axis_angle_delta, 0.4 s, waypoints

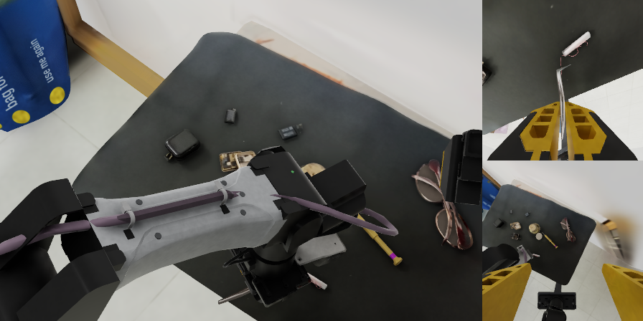R 277 -274 310, 47 -1 -88, 0 -100 1, 94. L 222 -45 54, -5 5 -100, -81 -58 1, 5. Camera -20 -50 819, 48 7 -88, 14 -99 0

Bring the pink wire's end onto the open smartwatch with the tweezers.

right position: 0.0 0.0 0.0
left position: 1.1 -3.0 3.6; rotation: -0.41 -0.33 0.85 5.2; gripper: 0.0
